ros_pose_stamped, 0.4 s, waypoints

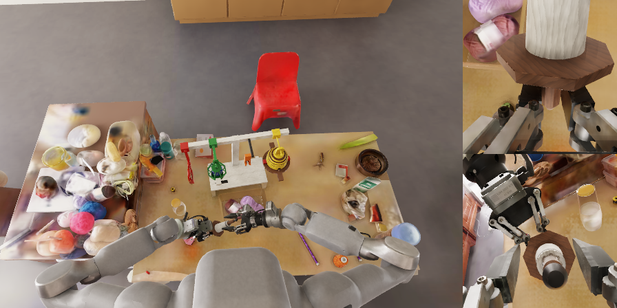R 310 35 275, 5 91 -41, 94 -18 -29, 54. L 300 84 182, 14 -58 -80, -98 -18 -4, 17. Camera 32 10 1451, 46 -1 -89, -4 -100 -1
right_pose: {position: {x: 0.3098, y: 0.0350, z: 0.2751}, orientation: {x: -0.697, y: -0.470, z: -0.327, w: 0.432}}
right_gripper: {position: 0.0538}
left_pose: {position: {x: 0.3003, y: 0.0842, z: 0.1816}, orientation: {x: 0.724, y: -0.614, z: 0.255, w: 0.186}}
left_gripper: {position: 0.0167}

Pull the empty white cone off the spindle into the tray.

right_pose: {position: {x: 0.3080, y: 0.0368, z: 0.2646}, orientation: {x: -0.701, y: -0.468, z: -0.323, w: 0.430}}
right_gripper: {position: 0.0546}
left_pose: {position: {x: 0.3001, y: 0.0851, z: 0.1814}, orientation: {x: 0.724, y: -0.613, z: 0.255, w: 0.186}}
left_gripper: {position: 0.0000}
